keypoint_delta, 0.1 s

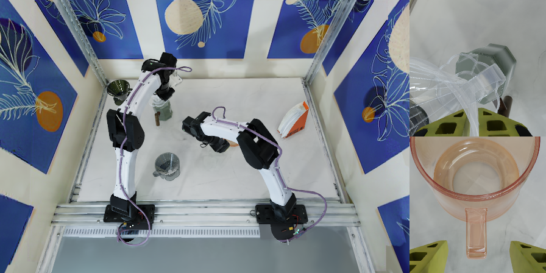R 62 892 518, 45 84 31, 59 -2 -80, 51. L -207 770 700, -18 90 39, 69 40 -60, 5. Camera 950, -1 85 52, 100 2 0

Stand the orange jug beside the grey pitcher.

R502505501500500497496501506 L507512499498498507506502501
